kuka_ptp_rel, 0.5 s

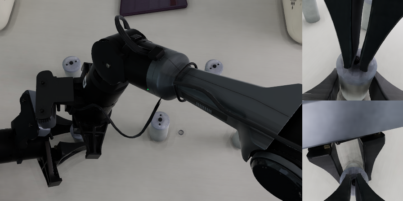R joints 48 122 -93 21 53 -58, 269 96 83, -4 36 -93, 99 10 0, 8. L joints -5 118 -26 66 -62 -2, 268 102 36, 31 -83 -46, -94 -35 0, 35. Camera -2 -6 701, 46 -3 -89, -1 -100 3

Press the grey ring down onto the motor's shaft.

R: PTP_REL {A1 -0.22, A2 0.09, A3 0.35, A4 0.19, A5 -0.40, A6 -0.45}
R: GRIP(7.9)
L: PTP_REL {A1 -0.05, A2 0.17, A3 -0.07, A4 -0.14, A5 -0.12, A6 0.24}
L: GRIP(25.8)
